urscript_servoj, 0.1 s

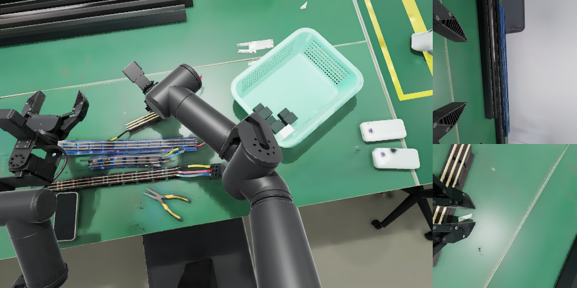R joints -60 -8 64 -53 -59 55 -8, 599 3 24, 38 26 -89, 57 -82 0, 27. L joints -2 10 -1 -120 9 42 -5, 588 219 221, 95 -15 -26, -16 -99 0, 108. Camera 234 -161 808, 20 -4 -98, -17 -99 0
servoj([-1.0506, -0.1420, 1.1184, -0.9286, -1.0337, 0.9675, -0.1401]) # right
rq_move(191) # right
servoj([-0.0323, 0.1726, -0.0094, -2.0917, 0.1603, 0.7348, -0.0894]) # left
rq_move(0) # left

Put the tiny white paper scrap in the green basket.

servoj([-1.0471, -0.1335, 1.1276, -0.9091, -1.0242, 0.9528, -0.1261]) # right
rq_move(193) # right
